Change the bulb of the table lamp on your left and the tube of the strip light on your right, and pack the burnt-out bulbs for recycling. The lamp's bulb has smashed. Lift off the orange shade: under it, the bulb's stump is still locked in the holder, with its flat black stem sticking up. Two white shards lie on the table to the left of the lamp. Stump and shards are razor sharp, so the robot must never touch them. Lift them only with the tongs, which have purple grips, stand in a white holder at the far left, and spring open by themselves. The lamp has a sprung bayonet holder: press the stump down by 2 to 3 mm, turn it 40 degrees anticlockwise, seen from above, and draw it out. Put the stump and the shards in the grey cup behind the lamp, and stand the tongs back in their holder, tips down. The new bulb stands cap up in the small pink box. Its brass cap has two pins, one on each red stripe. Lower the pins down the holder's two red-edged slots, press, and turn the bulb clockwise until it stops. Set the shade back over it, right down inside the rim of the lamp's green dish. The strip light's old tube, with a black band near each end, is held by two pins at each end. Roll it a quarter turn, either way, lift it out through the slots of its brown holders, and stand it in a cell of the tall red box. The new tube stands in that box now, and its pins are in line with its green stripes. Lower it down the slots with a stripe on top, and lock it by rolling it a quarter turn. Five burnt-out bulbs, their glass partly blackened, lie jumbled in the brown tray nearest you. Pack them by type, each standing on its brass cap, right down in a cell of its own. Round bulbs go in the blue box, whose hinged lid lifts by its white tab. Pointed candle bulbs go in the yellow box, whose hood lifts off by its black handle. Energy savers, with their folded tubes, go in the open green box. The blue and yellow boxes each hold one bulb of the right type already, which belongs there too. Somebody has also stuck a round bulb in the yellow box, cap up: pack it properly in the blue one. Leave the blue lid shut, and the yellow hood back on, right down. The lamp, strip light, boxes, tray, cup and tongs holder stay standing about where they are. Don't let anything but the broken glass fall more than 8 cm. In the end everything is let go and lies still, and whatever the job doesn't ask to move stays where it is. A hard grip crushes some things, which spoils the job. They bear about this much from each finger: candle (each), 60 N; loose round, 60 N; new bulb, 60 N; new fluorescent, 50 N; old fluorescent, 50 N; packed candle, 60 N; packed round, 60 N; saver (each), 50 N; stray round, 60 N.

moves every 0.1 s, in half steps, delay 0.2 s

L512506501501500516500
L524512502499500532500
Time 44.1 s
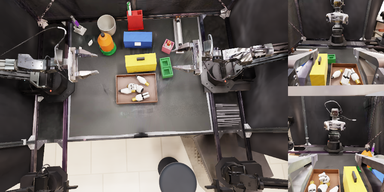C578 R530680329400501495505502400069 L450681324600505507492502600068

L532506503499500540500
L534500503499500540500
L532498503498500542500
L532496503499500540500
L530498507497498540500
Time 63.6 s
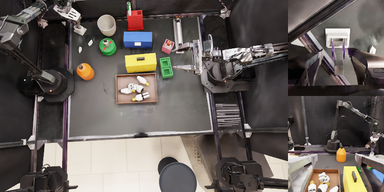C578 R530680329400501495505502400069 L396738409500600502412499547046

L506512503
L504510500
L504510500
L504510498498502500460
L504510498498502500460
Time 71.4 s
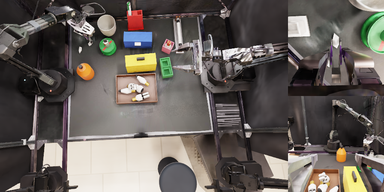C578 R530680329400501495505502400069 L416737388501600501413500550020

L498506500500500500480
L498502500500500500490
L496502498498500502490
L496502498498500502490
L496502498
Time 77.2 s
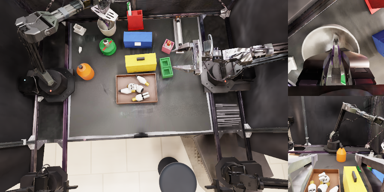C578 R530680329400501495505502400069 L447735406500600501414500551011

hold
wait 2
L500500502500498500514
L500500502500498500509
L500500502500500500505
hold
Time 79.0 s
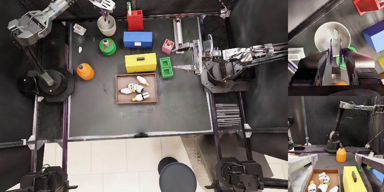C578 R530680329400501495505502400069 L447710406502600503413500550021

L466490477498490502500
L449512467498484502500
L437524462500482500500
L436526468500482500500
L432524468500482500500
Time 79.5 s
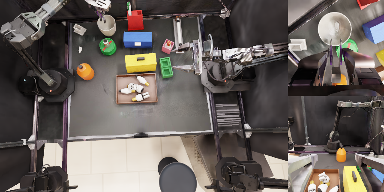C578 R530680329400501495505502400069 L442707401502600502411500546021

L429524466498480500500
L425524461498478500500
L448520475498486502500
L448522473498486502500
L441526467498484502500
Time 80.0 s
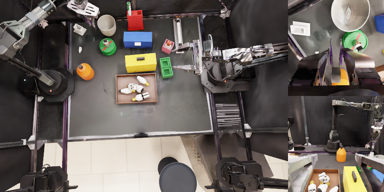C578 R530680329400501495505502400069 L427710392502600503406501533021

L427528462498478502500
L450522478498484502500
L450528476498486502500
L442538471498484504500
L433544466496480504500
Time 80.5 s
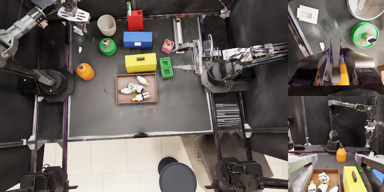C578 R530680329400501495505502400069 L416712385503600504403502523021

L436548468496480504500
L444548471496482502500
L454544476496484502500
L463542483496488502500
L471540485496490504500
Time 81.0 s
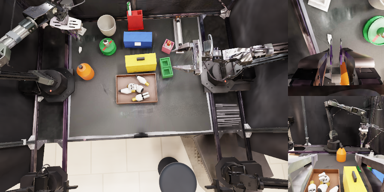C578 R530680329400501495505502400069 L404719378502600504401502511021

L477536488496492504500
L485534493494494503500
L488532497494496503500
L492534497494496503500
L492536497492498503500
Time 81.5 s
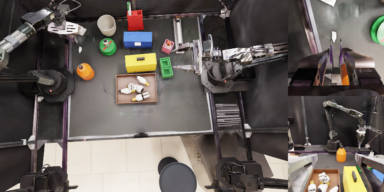C578 R530680329400501495505502400069 L401723376502600505400502507021

L492538497492498505500
L492536497492498505500
L492530497492498505500
L492524497492498505500
L492522495492498505500
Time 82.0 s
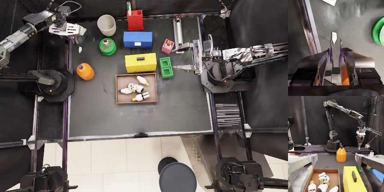C578 R530680329400501495505502400069 L401726376502600504400502507021

L492520497494498503500
L492520497494498503500
L494516497494498503500
L496510498
L498504500
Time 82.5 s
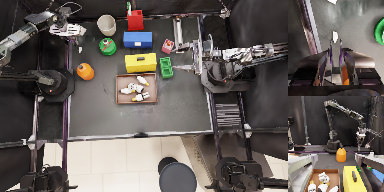C578 R530680329400501495505502400069 L401728376501600502400501506021

hold
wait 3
L502512498500500496500
L504524496501498494500
L504522496
L502524498
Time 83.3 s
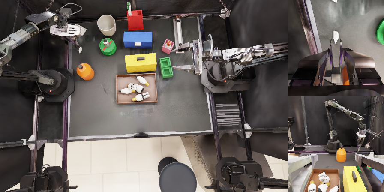C578 R530680329400501495505502400069 L400731375502600501400501505021

L500524498
L500522500
L500516498
L500514498
L500514498
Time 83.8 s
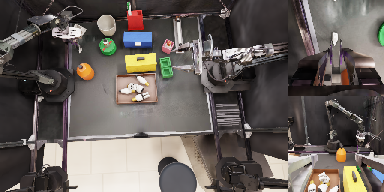C578 R530680329400501495505502400069 L401735375502600501400502504021

L500516498
L500516498
L500512498
L500506498
L498504498502502502500
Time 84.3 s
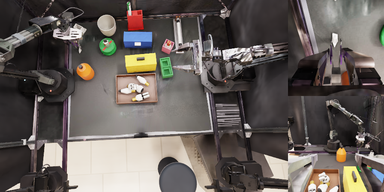C578 R530680329400501495505502400069 L401737375502600501400502504021

L496502500
L498502500502504502479
L498502498500502500479
L500502496500502500490
L500502498500502500491
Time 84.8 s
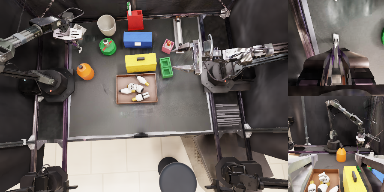C578 R530680329400501495505502400069 L400738376501600502400501505011

L500500498500502500491
hold
hold
hold
hold
hold
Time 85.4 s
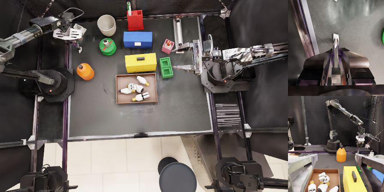C578 R530680329400501495505502400069 L400738376502600502400501506011

L504468504504500498491
L507438511506502497491
L518418520506506497491
L530412529506510497491
L543408536504518498491
L553400543502522500491
L564400550500526500491
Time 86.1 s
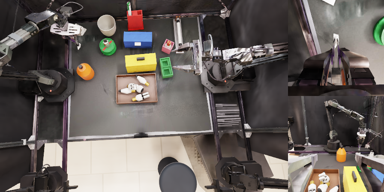C578 R530680329400501495505502400069 L403724378502600502401502511011

L571404556500526500491
L573428559502524498491
L573450557502520498491
L570466552502518498491
L572474554504518498491
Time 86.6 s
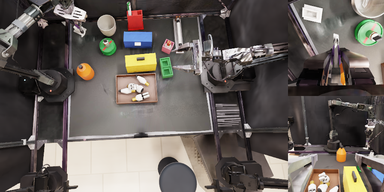C578 R530680329400501495505502400069 L416709389501600501404501529011

L571480556504518498491
L573484557504516496491
L573486557504516496491
L573484557502518498491
L561484543502514498491
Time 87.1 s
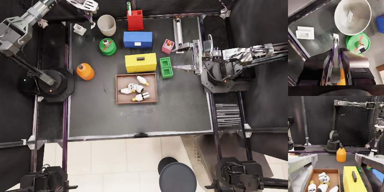C578 R530680329400501495505502400069 L430708401501600501409501541011

L551488537504510496491
L549490534504510496491
L534514523504508496490
L521538510502504498490
L512556503
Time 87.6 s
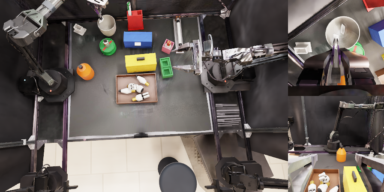C578 R530680329400501495505502400069 L440710408501600500413501549011

L508566501
L506538501
L506534501
L506534501
L506538501
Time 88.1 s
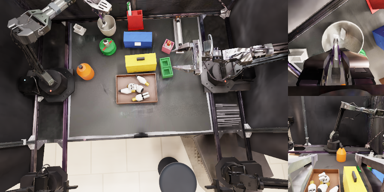C578 R530680329400501495505502400069 L441722409501600500413501549011

L506520501
L506516501
L506514501
L506514501
L506512501
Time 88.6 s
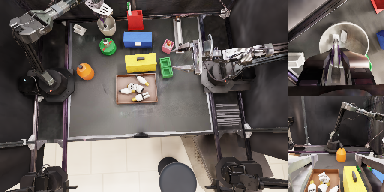C578 R530680329400501495505502400069 L441729409501600500413501549011

L506510503
L506508501
L506508501
L506506501
L506500503
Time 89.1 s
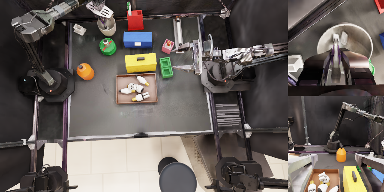C578 R530680329400501495505502400069 L441734409501600500413501549011

L506494503
L506492503
L506492503
L504490500
L504490500
L504490500
L504490500
L504490500
L504492500
L502492502
L502492502
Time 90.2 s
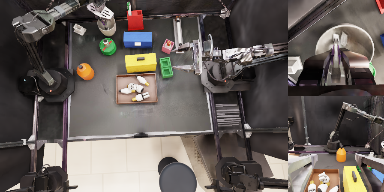C578 R530680329400501495505502400069 L441736409501600500413501550011

L502492502
L502494502
L500496502
hold
hold
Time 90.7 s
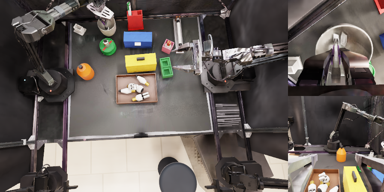C578 R530680329400501495505502400069 L441735409501600500413501550011

hold
hold
L502498502500500500514
L502498502500500500509
L500500502500500500506
L500500500
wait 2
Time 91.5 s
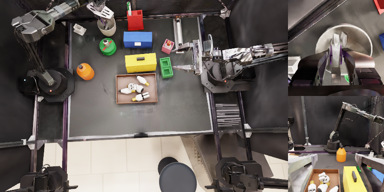C578 R530680329400501495505502400069 L441735409501600500413501550022

L504458504504500496500
L505416508506500495500
L504396504506500497500
L500402500
L498410496
L496412496
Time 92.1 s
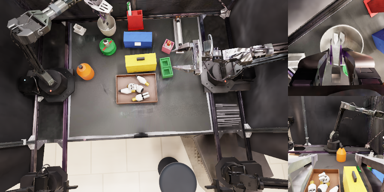C578 R530680329400501495505502400069 L442720410504600503413502550022

L499424494500502500500
L499434490500506500500
L500462474500516500500
L501484460498526502500
L502498448498536504500
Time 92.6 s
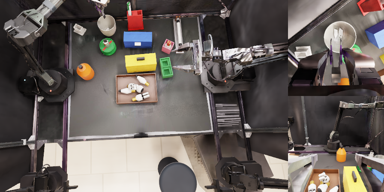C578 R530680329400501495505502400069 L441705408504600503415501553022

L503506440498540504500
L501506438498542504500
L501506440500542502500
L501508440500542504500
L501510440498542504500
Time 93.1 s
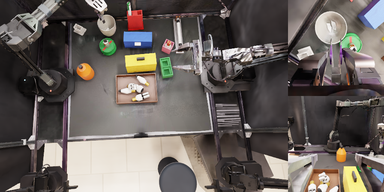C578 R530680329400501495505502400069 L443702397504600503436501577022

L501510440498542504500
L501508440498542504500
L501510444498540504500
L501512446498536504500
L499514466498522504500
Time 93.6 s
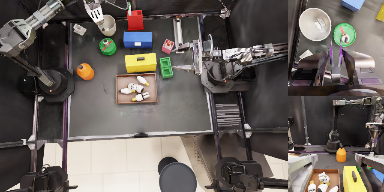C578 R530680329400501495505502400069 L444701385504600502465500594022

L498518472498518504500
L498524474498518504500
L500522480498512504500
L499528488498506504500
L497530494496502504500
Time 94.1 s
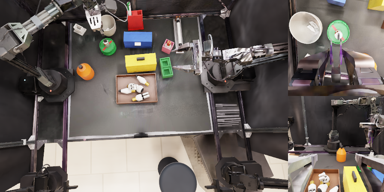C578 R530680329400501495505502400069 L444702380504600502480499598022

L496532496495500506500
L496532496495500506500
L496536496495500506500
L496540496494500505500
L496536496494500505500
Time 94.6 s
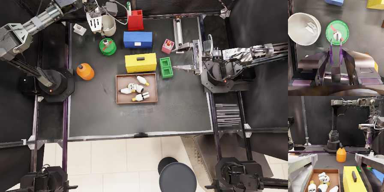C578 R530680329400501495505502400069 L444704379504600502481499598022

L496532496493500507500
L496530496495500508500
L496528496495500508500
L496528496493500507500
L496528496494500505500
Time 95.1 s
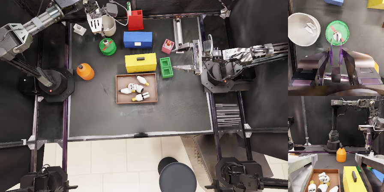C578 R530680329400501495505502400069 L444706379504600502481499598022

L496520496496500504500
L498512498
L500508500
hold
hold
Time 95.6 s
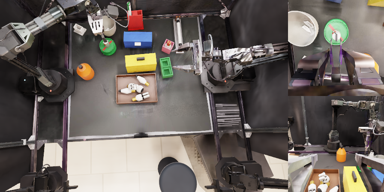C578 R530680329400501495505502400069 L444709379502600500481501598022

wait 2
L500512500
L500522500
L502520500500500502500
L502520500
L500518500
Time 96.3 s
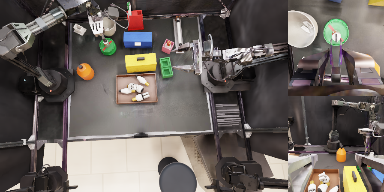C578 R530680329400501495505502400069 L444712379502600499481501598022

L500518500
L500514500
L500514500
L500514500
L500512500
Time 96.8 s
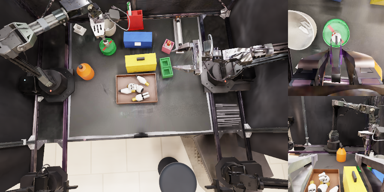C578 R530680329400501495505502400069 L444715379501600499481501598022

L500506500
hold
hold
hold
L500498500500500500479
L500498500500500500479
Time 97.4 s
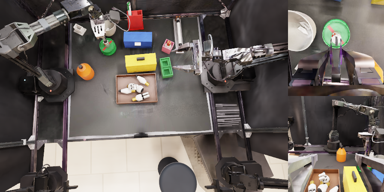C578 R530680329400501495505502400069 L444717379501600499481501598021

L500498500500500500489
L498500500500500500489
L500498500500500498489
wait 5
L500500500
L500502500
L500504500
L502504500
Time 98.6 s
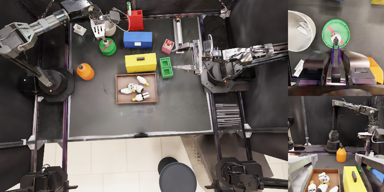C578 R530680329400501495505502400069 L444717378501600499482501598012

L500506500
L500510500
L500508502
L500508502
L500506502500486502490
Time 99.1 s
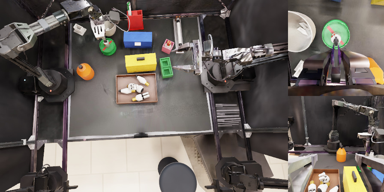C578 R530680329400501495505502400069 L444718378502600499482501598012

L500504502500472500490
L500504502500462500490
L500502502500460500490
L500500502500460500490
L498500502500462500490
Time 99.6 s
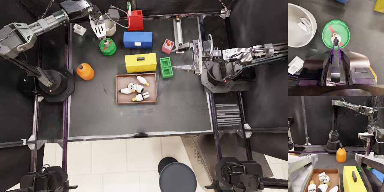C578 R530680329400501495505502400069 L444718379503600500465501594012

L498498502500462500490
L498498502500462500490
L498498502500462500490
L500496502502462498490
L500502502500462500490
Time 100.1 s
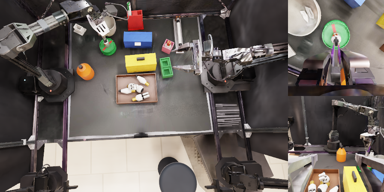C578 R530680329400501495505502400069 L444718379503600500436502577012

L500508500498464502490
L502508500498476502490
L502508500500488502490
L502508500
L502508500
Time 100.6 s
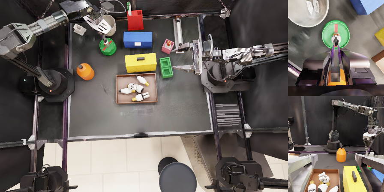C578 R530680329400501495505502400069 L444718379503600500420502560012

L502508500
L502508500
L500508500
L500508500
L500508500
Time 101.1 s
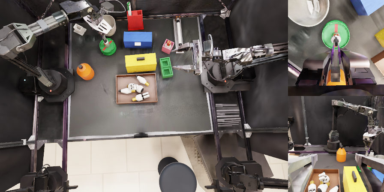C578 R530680329400501495505502400069 L444718379503600500420502560012

L500506500
L500506500
L500504500
L498504500
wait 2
L502490502
L506480505502500498490
L506472505
L503466506
L504460504
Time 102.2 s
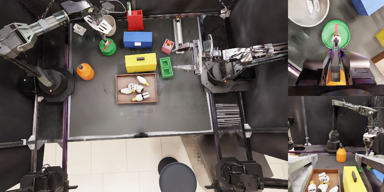C578 R530680329400501495505502400069 L444718379502600500420502560012

L504456504
L500454502502500498490
L498454500
L500460500
L502466502
